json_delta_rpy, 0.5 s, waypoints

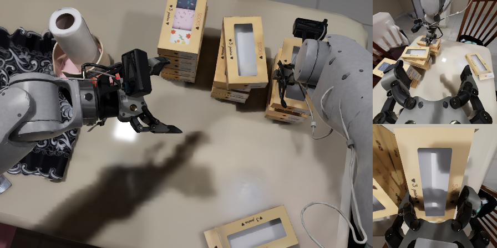R 590 -184 111, 30 -4 -95, 1 -100 4, 109. L 422 77 289, 39 -87 -29, -92 -38 -8, 120. Camera 227 14 884, 24 5 -97, 22 -98 0

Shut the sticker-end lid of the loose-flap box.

{"right": {"position": {"x": 1.9, "y": -0.4, "z": -16.3}, "rotation": {"roll": -0.3, "pitch": -0.1, "yaw": 0.1}, "grip": 0.87}, "left": {"position": {"x": -0.1, "y": 0.9, "z": -0.7}, "rotation": {"roll": 0.2, "pitch": 0.1, "yaw": 0.1}, "grip": 1.00}}
